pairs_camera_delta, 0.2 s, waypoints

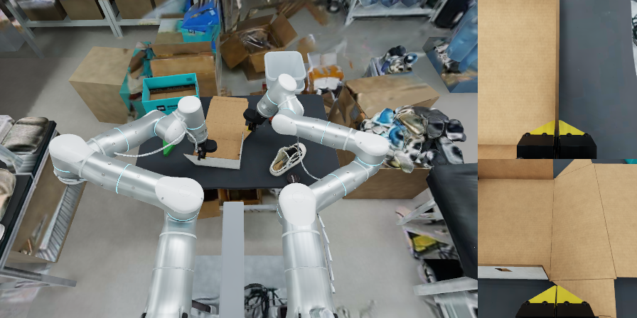R 59 -172 1480, -41 43 80, 12 -85 52, 0. L -197 -7 1399, 2 54 84, -13 84 -53, 2. Camera 1266, -2 -53 -85

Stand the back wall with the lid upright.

R: position x=+6 y=-11 z=+11 rotation rx=+0.0 ry=-2.2 rz=+2.0 | L: position x=+0 y=+0 z=+0 rotation rx=-0.1 ry=+0.1 rz=+0.0 grip=-2
